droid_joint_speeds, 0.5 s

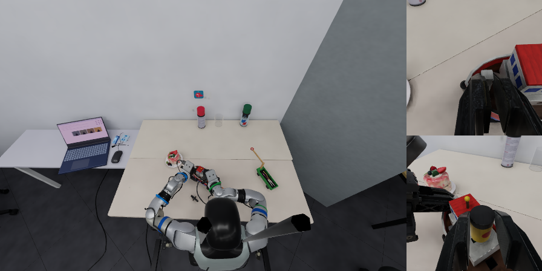R joints -63 -30 62 -20 78 19 -64, 338 55 154, 87 40 -29, 43 -90 1, 25. L joints -49 64 -39 -5 -70 32 -2, 383 126 114, 71 -49 -51, -57 -82 -1, 11. Camera -72 47 1008, 63 2 -78, 0 -100 -3

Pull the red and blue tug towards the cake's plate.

[-0.02, 0.02, -0.02, -0.01, 0.03, 0.03, -0.04, 1.00, 0.00, 0.00, 0.00, 0.00, 0.00, 0.00, 0.00, 1.00]
